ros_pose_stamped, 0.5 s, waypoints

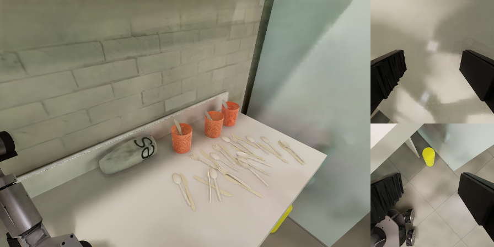R 559 -656 126, 41 -2 -91, -5 -100 0, 72. L 409 448 41, -27 3 -96, 96 -5 -27, 72. Base. Head 0 35. Camera 252 -1 570, 82 0 -57, 0 -100 0
right_pose: {position: {x: 0.5587, y: -0.6561, z: 0.1256}, orientation: {x: 0.977, y: -0.026, z: 0.210, w: 0.005}}
right_gripper: {position: 0.0720}
left_pose: {position: {x: 0.4093, y: 0.4480, z: 0.0410}, orientation: {x: -0.720, y: -0.680, z: 0.090, w: 0.104}}
left_gripper: {position: 0.0720}
base: {forward: 0.0000, left: 0.0000, turn_left: 0.000}
head: {pan: 0.000, tilt: 0.602}

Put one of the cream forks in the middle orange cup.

right_pose: {position: {x: 0.5587, y: -0.6561, z: 0.1256}, orientation: {x: 0.977, y: -0.027, z: 0.209, w: 0.005}}
left_pose: {position: {x: 0.4093, y: 0.4480, z: 0.0410}, orientation: {x: -0.719, y: -0.681, z: 0.090, w: 0.104}}
left_gripper: {position: 0.0710}
base: {forward: 0.0179, left: -0.0074, turn_left: 0.049}
